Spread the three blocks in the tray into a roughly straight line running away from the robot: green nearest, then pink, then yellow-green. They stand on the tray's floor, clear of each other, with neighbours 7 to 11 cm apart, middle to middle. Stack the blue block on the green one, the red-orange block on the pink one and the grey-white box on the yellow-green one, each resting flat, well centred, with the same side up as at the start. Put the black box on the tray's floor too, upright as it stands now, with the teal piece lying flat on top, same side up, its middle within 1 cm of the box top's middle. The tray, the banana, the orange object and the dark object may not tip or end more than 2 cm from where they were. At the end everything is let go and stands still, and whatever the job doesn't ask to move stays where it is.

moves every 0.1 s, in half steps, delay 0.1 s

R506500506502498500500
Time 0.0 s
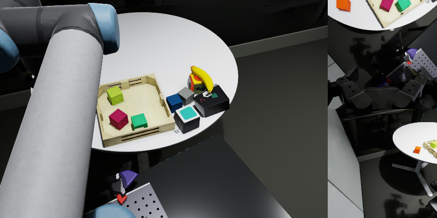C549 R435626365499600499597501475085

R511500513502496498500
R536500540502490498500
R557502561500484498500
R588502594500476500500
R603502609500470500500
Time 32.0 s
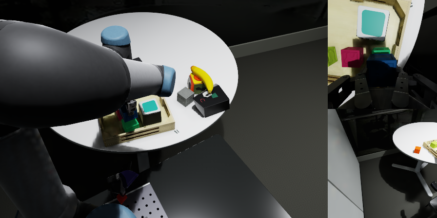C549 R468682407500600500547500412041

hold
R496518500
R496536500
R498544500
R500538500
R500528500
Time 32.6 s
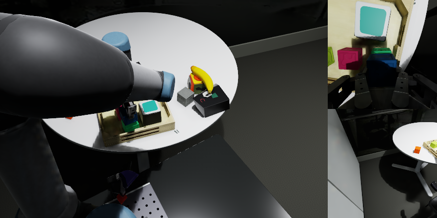C549 R467688407500600500547500412041

R500522500
R500514498
R500510498
R500506498500498500526
R500506500500498500526
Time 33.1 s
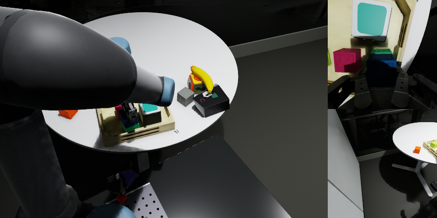C549 R467691407500600500547500412041

R500504500500498500526
R500504500498500500521
R500502500498500500509
hold
hold
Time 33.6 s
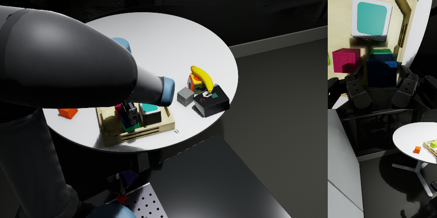C549 R467692407500600500547500412067

hold
R500486500
R500472500
R519442515
R537420528502498500500
R577434556
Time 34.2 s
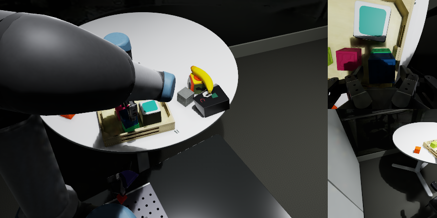C549 R470684409500600499548499412067

R603462571502496500500
R628490588500496500500
R634496591500494500500
R638520593
R640538593500496500500
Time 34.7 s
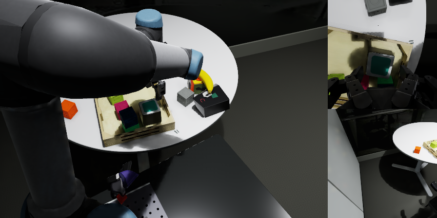C549 R496680427500600500551500414067

R620562580
R605574569500496500500
R566562543
R541538526
R516512507
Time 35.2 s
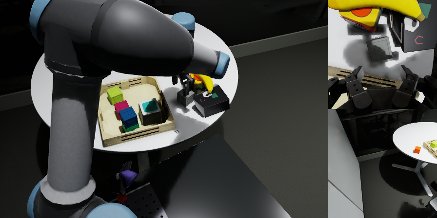C549 R515693441500600500553500415067

R510504502
R506500500
R504500502
R504500502
hold
hold
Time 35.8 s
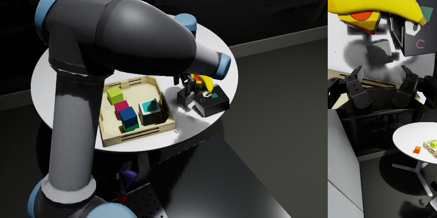C549 R516694441500600500553500415067

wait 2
R502514500500500500506
R502526500500500500506
R502540498500500500506
R500546498
R500542498
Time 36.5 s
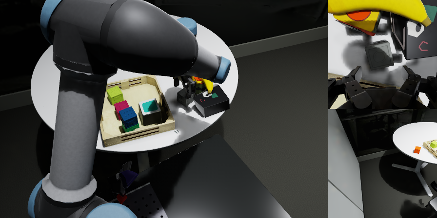C549 R517699442500600500553500415073

R498534498
R498524498
R498520496
R498514498
R498510498
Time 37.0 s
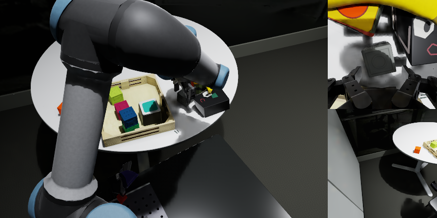C549 R517705442500600500553500415073

R498504498500500502460
R498500498500500502460
R498498498500500500460
R498498498500500500460
R498498500500500500460
